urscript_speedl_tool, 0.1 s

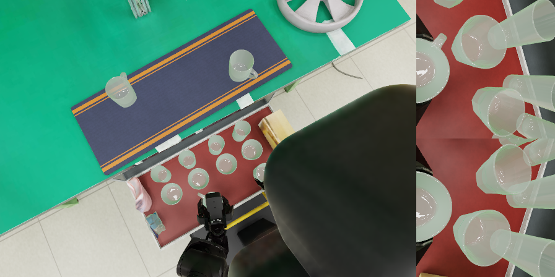R 210 1030 74, -47 82 34, 59 0 80, 73. L 16 1029 -31, -9 81 58, 99 0 15, 73. Camera 828, 0 98 20, 100 0 0

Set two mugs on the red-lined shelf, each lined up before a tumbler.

speedl(in_tool([0.000, 0.000, 0.000, 0.00, 0.00, 0.00]), a=5) # right
rq_move(35) # right
speedl(in_tool([0.001, 0.004, -0.003, 0.00, 0.00, 0.00]), a=5) # left
rq_move(35) # left
